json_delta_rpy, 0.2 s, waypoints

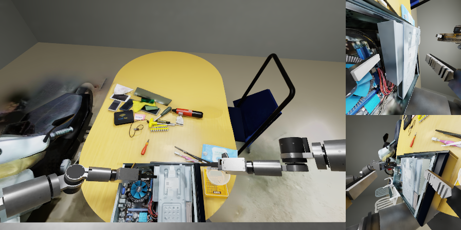R 347 -131 229, 21 87 -44, 21 -48 -85, 78. L 335 107 136, 10 -87 -49, -20 -50 84, 78. Base. Camera 84 1 866, 64 1 -77, 0 -100 -1

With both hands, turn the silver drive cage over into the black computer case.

{"right": {"position": {"x": -0.8, "y": -0.6, "z": 0.2}, "rotation": {"roll": 0.0, "pitch": 0.1, "yaw": 0.0}}, "left": {"position": {"x": 0.7, "y": 1.7, "z": 2.4}, "rotation": {"roll": 0.0, "pitch": -0.1, "yaw": 0.0}}}
